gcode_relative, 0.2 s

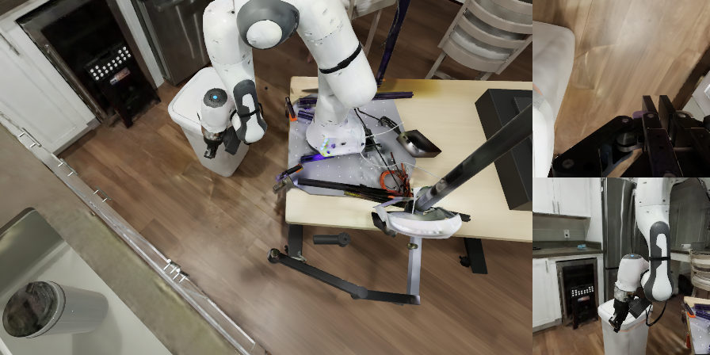R 430 62 -221, 18 -1 -98, 22 98 3, 10. Camera 179 653 773, 3 -45 -89, -100 -7 0

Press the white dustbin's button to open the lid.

G91 G1 X1.2 Y-20.5 Z-0.4 A0.5 B0.5 C-3.3 S5.4
